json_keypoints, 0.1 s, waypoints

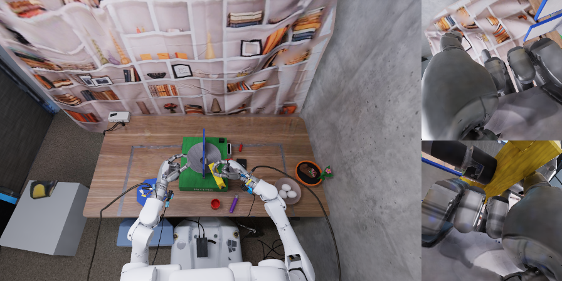R 433 -46 342, -28 96 3, -92 -27 27, 14, tips -46 -151 229, -44 -172 228, -19 -137 132, 1 -142 128, 18 -151 119. L 456 75 423, 33 -94 -8, 83 33 -45, 41, tips -82 139 222, -81 191 223, -42 139 132, -21 145 131, -2 149 119. Camera 58 -13 1304, 49 -2 -87, -1 -100 1
{"right": {"points": [466.0, -161.0, 338.7, 448.7, -41.1, 337.2, 417.2, -50.3, 346.3], "thumb": [-46.5, -151.0, 228.7], "index": [-44.4, -171.7, 228.0], "middle": [-18.9, -137.4, 131.6], "ring": [0.7, -142.0, 128.1], "little": [17.8, -150.9, 119.1]}, "left": {"points": [415.7, 187.7, 433.0, 481.0, 85.1, 409.2, 430.1, 64.8, 437.1], "thumb": [-81.8, 139.0, 222.4], "index": [-81.4, 190.5, 222.6], "middle": [-41.8, 139.3, 131.8], "ring": [-20.7, 144.7, 131.3], "little": [-1.6, 149.0, 119.1]}}

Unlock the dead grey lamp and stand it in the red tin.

{"right": {"points": [508.8, -151.2, 370.5, 488.9, -34.9, 394.8, 472.1, -41.4, 403.6], "index": [-44.3, -171.5, 227.9], "middle": [-19.0, -137.5, 131.5]}, "left": {"points": [402.1, 129.1, 380.3, 466.4, 26.7, 352.3, 415.2, 5.8, 383.5], "thumb": [-81.5, 139.9, 222.2], "index": [-80.8, 188.9, 222.4]}}
